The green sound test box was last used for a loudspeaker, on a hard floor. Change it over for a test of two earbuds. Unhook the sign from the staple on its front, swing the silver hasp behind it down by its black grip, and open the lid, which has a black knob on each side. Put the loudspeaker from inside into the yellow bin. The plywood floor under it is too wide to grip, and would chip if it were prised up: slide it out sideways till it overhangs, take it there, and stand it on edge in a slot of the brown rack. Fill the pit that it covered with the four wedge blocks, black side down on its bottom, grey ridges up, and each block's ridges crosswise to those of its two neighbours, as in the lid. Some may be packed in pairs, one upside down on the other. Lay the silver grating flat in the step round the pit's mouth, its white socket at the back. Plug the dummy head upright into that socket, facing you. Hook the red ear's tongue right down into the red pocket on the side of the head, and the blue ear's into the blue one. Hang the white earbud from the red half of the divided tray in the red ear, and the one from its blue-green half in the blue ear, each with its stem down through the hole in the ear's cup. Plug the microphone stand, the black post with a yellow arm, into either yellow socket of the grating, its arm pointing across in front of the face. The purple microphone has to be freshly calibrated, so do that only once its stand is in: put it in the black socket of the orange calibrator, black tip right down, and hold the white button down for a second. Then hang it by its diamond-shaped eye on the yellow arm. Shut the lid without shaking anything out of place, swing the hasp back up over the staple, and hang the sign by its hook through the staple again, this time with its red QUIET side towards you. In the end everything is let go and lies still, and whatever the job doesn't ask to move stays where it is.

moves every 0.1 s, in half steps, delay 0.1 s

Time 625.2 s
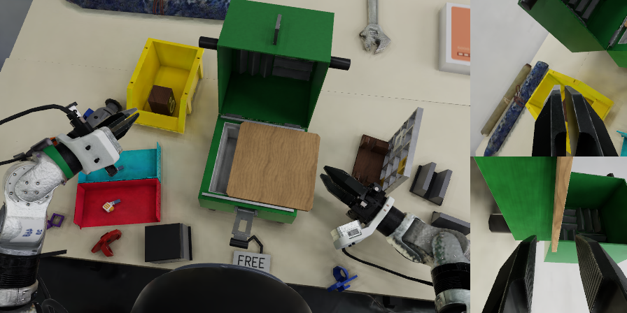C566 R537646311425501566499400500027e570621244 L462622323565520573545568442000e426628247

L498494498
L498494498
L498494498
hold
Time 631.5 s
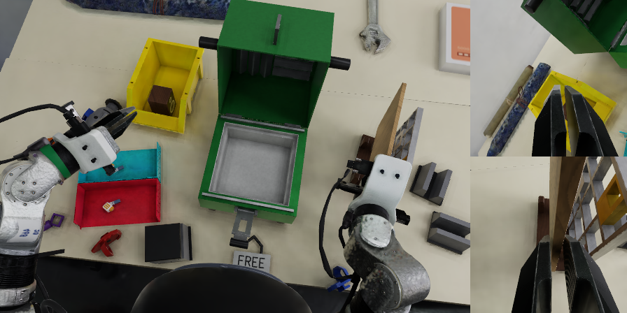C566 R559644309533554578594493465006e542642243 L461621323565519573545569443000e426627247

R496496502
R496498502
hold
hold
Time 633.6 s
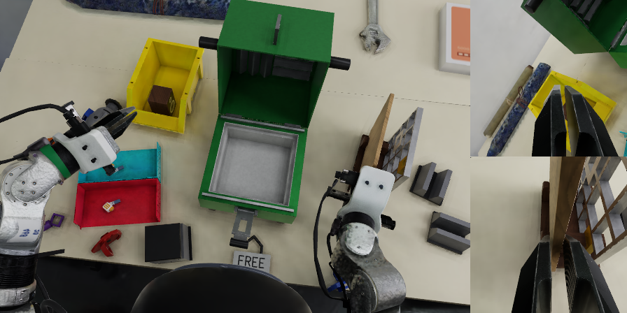C566 R558653309534550580593492465006e547643232 L461621323565519573545569443000e426627247

R504502498
hold
hold
hold
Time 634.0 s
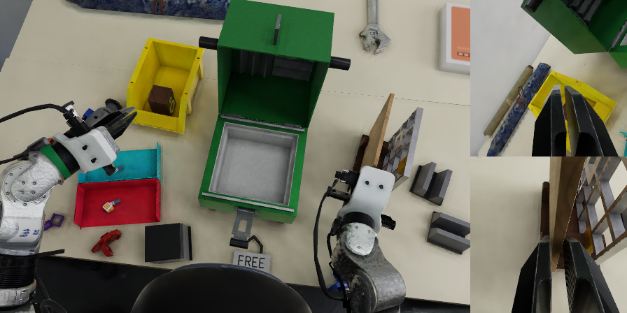C566 R558654309534550580594492466006e547643232 L461621323565519573545569443000e426627247

hold
hold
R500502498498500500522 L497530466480508506540
R502502498498500500522 L492560432461516511540
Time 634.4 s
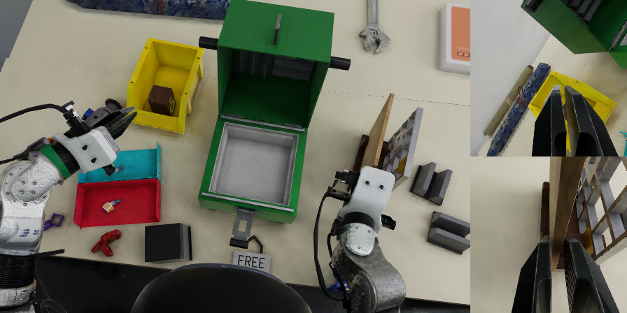C566 R558654309534549580594492466006e547643231 L461621323565519573545569443000e426627247

R492484473500502500515 L492572410447522513540
R481464449 L494564406447524511540
R481452443503492508500 L494562404445522511530
R485450449501480514500 L491562402443520511515
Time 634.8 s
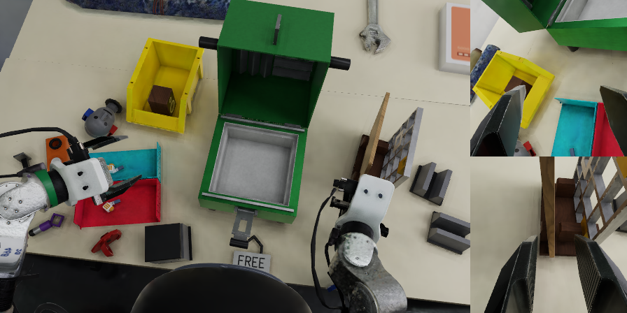C566 R556651304533550580594493466026e546643229 L459635307571546553530549418064e421623238

R497458470502460524500 L491560400443520511500
R501464490505446532500e592460476 L491560398443518511500
R502460498508450527500e601450463 L497560396443516511500
R492456501512460527500 L501560396445516511500
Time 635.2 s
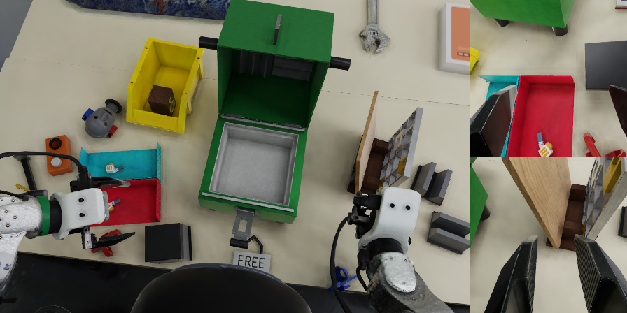C566 R556644299507552585599503489026e553641227 L457646289571566524516518403073e418618233

R486448503518468522500 L504538433464510505500
R494448503517470515500 L503518468482504502500
R502448502521472508500e534466477 L501506492
R512446505522476502500e530468475 L501504494e496488500
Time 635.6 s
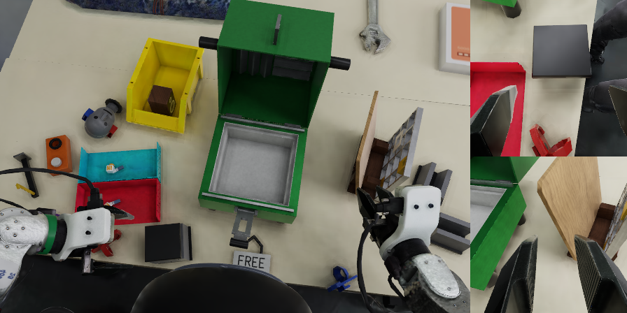C566 R552636299481544588598515514026e562634222 L457651279570571508511501401074e417616230

R517444507526478500500 L499504494e496488500
R517440509528478500500 L500504496
R529458507528478496500
R539472511527480492500
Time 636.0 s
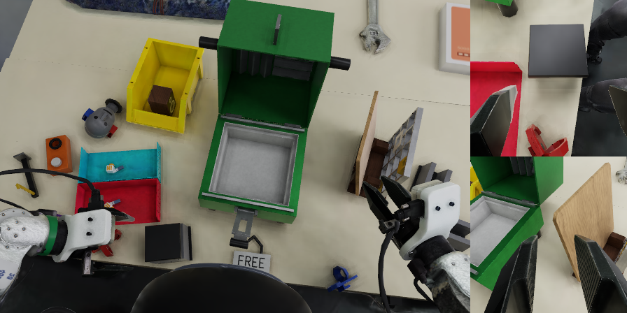C566 R552629300466533588594514531026e567629219 L457651278570571507510499401074e417614230

R545484510527480490500
R543488510527478488500
R533492507517488490500
R520494504510496495500
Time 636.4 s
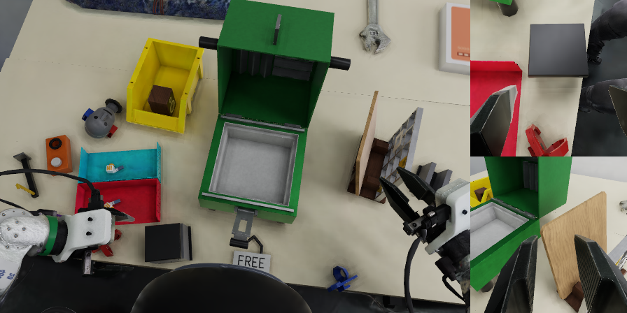C566 R557625302453520586588503547026e568628218 L457651278570571507511499401074e417615230

R510492501
R510492501
R510492503
R510492503
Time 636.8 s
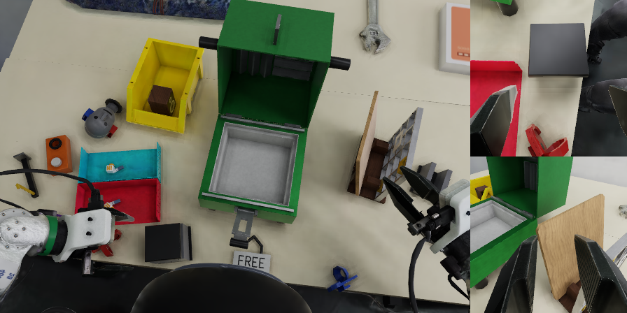C566 R558625302452519585587501549026e568628219 L457651278570571507511499401074e417614230

R510494501
R508494501
R506496501
R502498500
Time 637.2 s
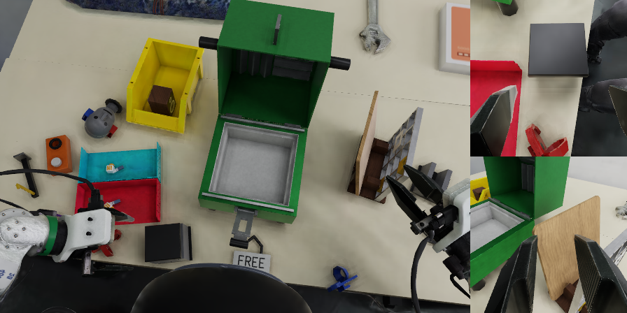C566 R559625302453519586588501548026e568628219 L457651278570571507511499401074e417614230

hold
hold
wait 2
L512512503
L523522506
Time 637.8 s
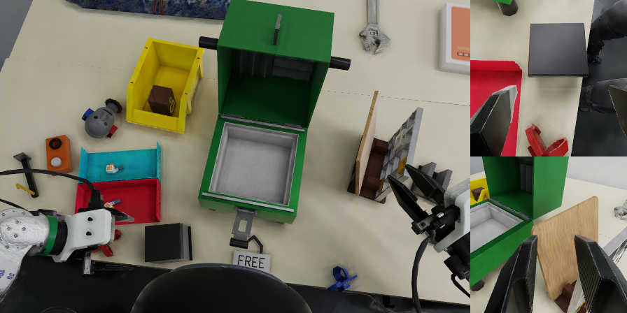C566 R559624302453519586588500548026e568628219 L457652278570571507511499401074e417615231

L525524506
L522524500
L518520498
L516516501
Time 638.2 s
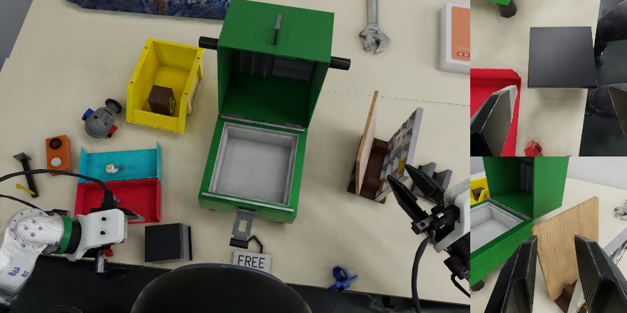C566 R559624302453518586588500548026e568628219 L461655279570571507511499401074e418617232

L514514501
L514514501
L514514501
L514512501
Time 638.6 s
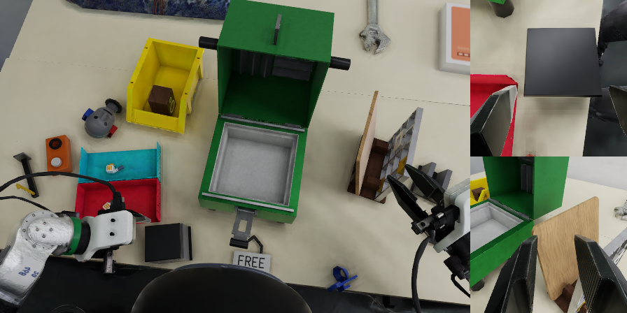C566 R559624302453518586588500548026e568628219 L463658279570571507511498401074e418618233

L510508501
L506504501
L504502502
hold
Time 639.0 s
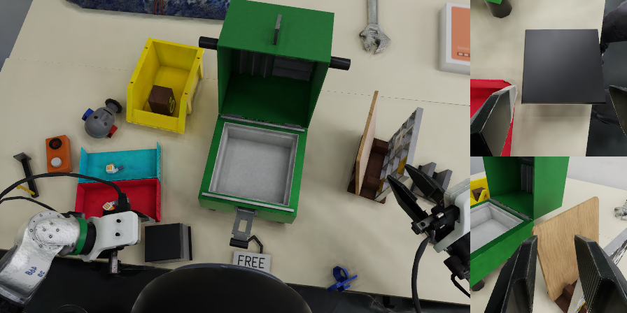C566 R559624302453518586588500548026e568628219 L464659279570571506511498401074e419619234

hold
hold
hold
L502500500500500500477
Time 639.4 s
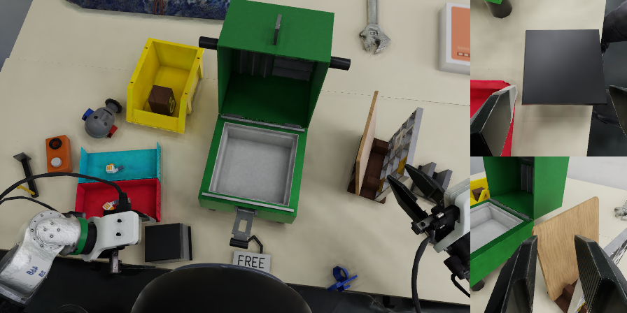C566 R559624302453518586588500548026e568628219 L465659279570571506511498401074e419619234

L502498500500500500477
L502498500500500500488
L500498498500500500490
L500500500500500498490
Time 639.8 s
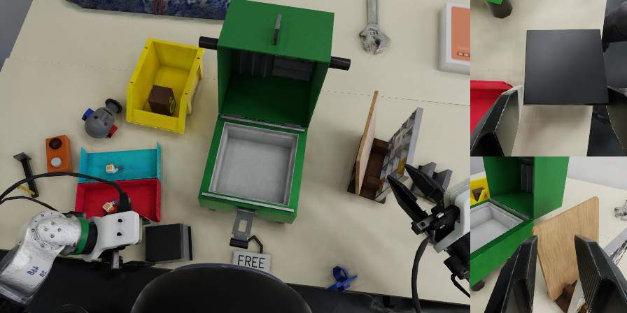C566 R559624302453518586588500548026e568628219 L465659279569572507511498401062e419619234

L500498500502500498490
hold
hold
hold
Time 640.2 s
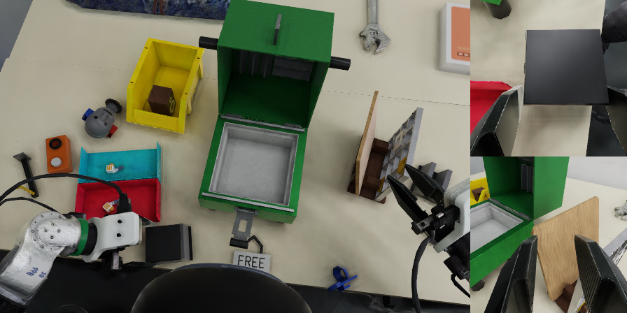C566 R559624302453518586588500548026e567628219 L465659279570571507511499401062e419619233

hold
R465502495520492496500 L500472500
R433502488541484490500 L500442500
R404502478557478485500 L503420510489496491490
R395498471561476483500 L508412521482490479490
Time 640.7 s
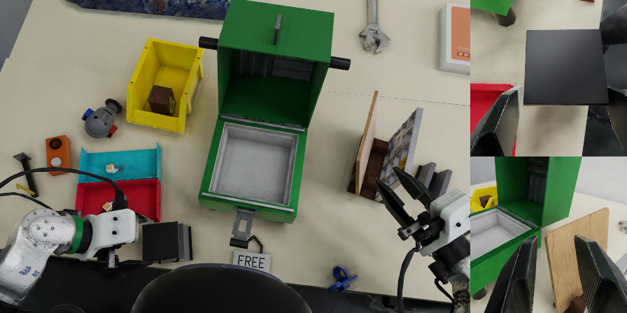C566 R553624301449506586586493551026e562633217 L465653280570571507511498401062e418617234

R388496462561476485500 L513412535469482463490
R388496456561476485500 L516416543458476454490
R389498448561474489500 L534426539451480446490
R388498440561472489500 L551440528445486445490
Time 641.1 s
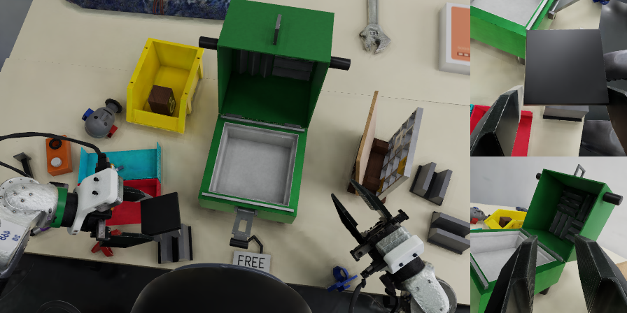C566 R536623295439480577578467553026e550640215 L468637287584554505518480404062e418616242

R422500457539480492500 L574454518441496445490
R456500478520488496500 L590462514441502447490
R479500492506492499500 L601468509439510451490
R484500497 L607472507438514455490
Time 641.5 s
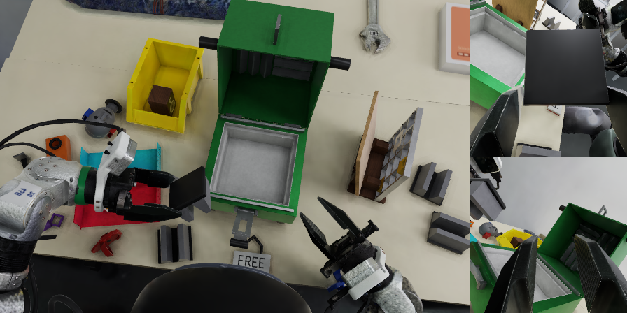C566 R525623288432468566572452551026e543643215 L482627292597522495507447416062e425622254

R486498497 L613470506436516457490
R486498497 L615470508436518459490
R490498499 L617466506437520463490
R494498499 L619464508435522468490
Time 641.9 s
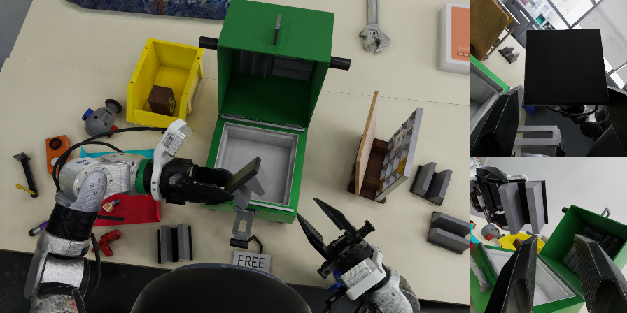C566 R524623288431467564571452552026e542643215 L502621295598490484482422441062e439630264

R496498500 L574476501458516480490
L532490499481510492490
L506498495
L505494492
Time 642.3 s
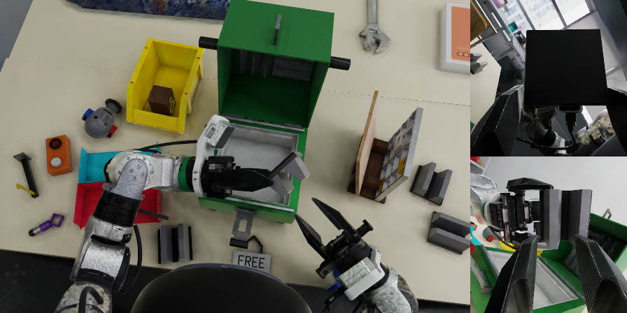C566 R524623288430466563571452552026e542643215 L514619296595474482469413461062e451632269

L505490492
L505490493
L505492493
L503496494
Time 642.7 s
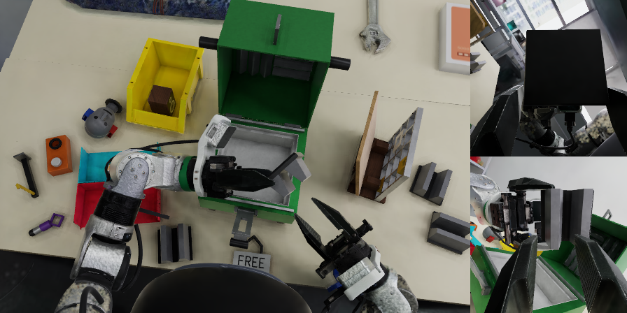C566 R523622288430466563571452552026e542643215 L514618296595474481469413462062e451631269

L502498496
hold
hold
hold
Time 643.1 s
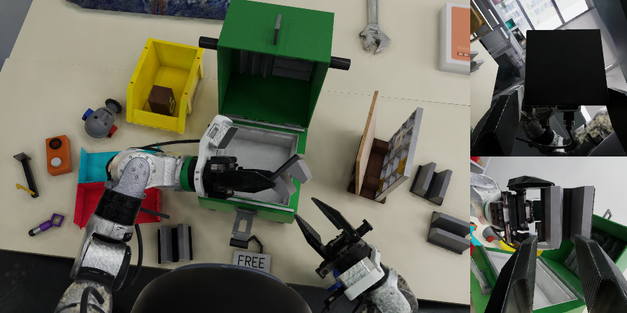C566 R523622288430466563571452552026e542643215 L515618295594474480468413462062e451631269

R489496509500502498500
R479490518
R481490518
R483494516
R485494513
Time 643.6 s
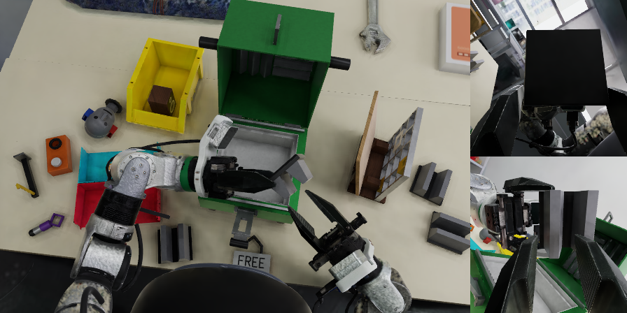C566 R521621290431467564571452551026e541643217 L515618295594474480468413462062e451631269

R485494513
R485494511
R487496511
R487496509
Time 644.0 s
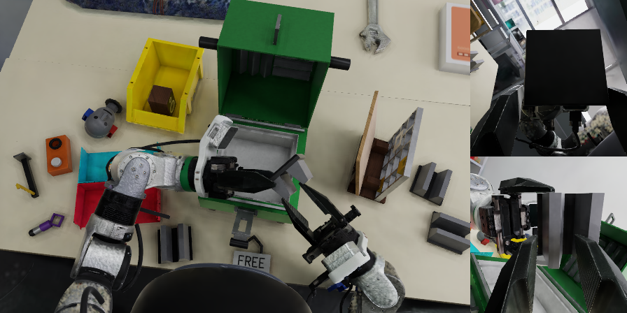C566 R519620293431467564571452551026e541644219 L515618295594474480468413462062e451631269

R487494509
R491496507
R494498505
hold
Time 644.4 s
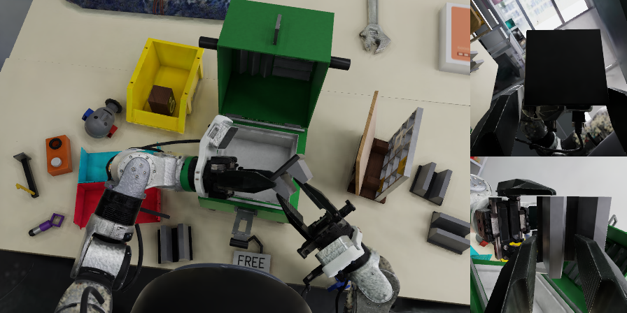C566 R517619295431467564571451551026e540644220 L515618295594474480468413462062e451631269

hold
hold
R498500500500500500483
R498500500500500500483
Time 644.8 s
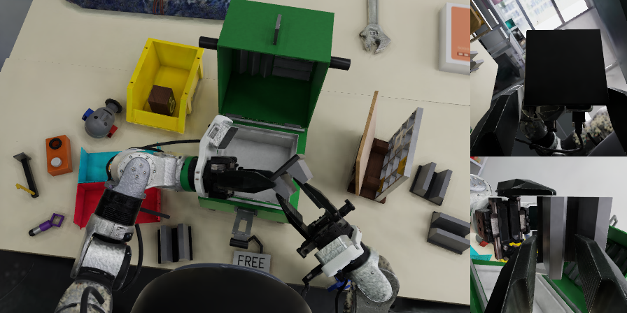C566 R517619295431467564571451551022e540644220 L515618295594474480468413462062e451631269

R500500500500500500491
R498500498500500500494
R500500498500500500494
R500500498500500500494
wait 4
L500500500500498502515
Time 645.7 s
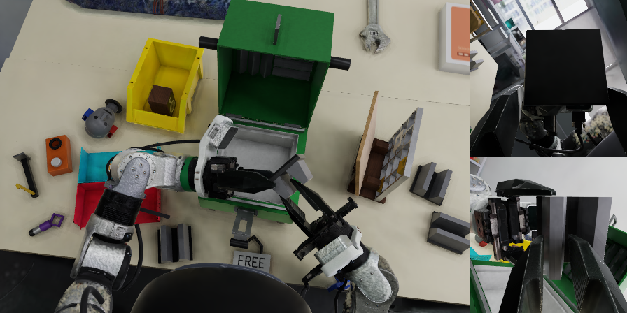C566 R517619295431467565571452551015e540644220 L515618295594474480468413462062e451631269

L500500500500498502515
L474508506500500500510
L447518513
L422526531501484512500
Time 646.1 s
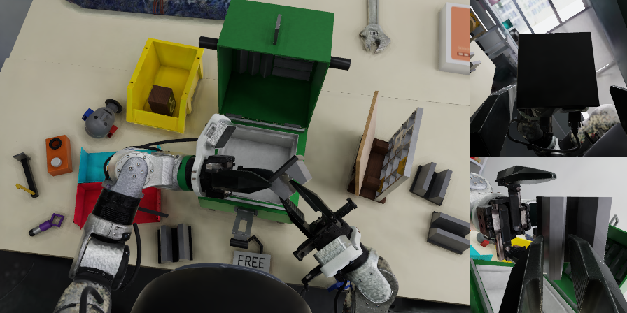C566 R516619295431467564571452552015e540644220 L512617295594473479466414462075e450631269

L412522544506468518500
R496510522488488483490 L406510554510452523500
R490520545475474466490 L409498560512446525500
R489526557464468457490 L411496560512442527500
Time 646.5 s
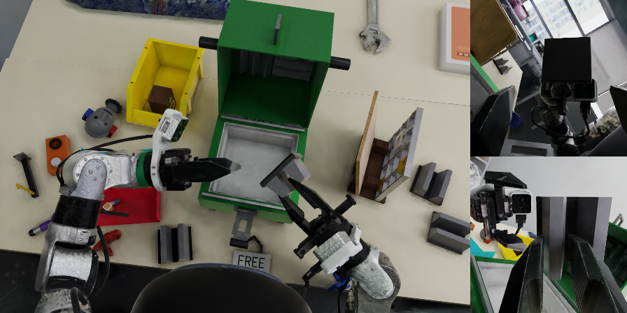C566 R515620297426474562565448556015e543643223 L497621303599485498485413454075e440629265

R493530557458472458490 L411496560512440527500
R493530553456476456490 L409494558512440527500
R494528549454480454490 L407490558513440529500
R498526544452486454490 L405490557513440529500e467490467
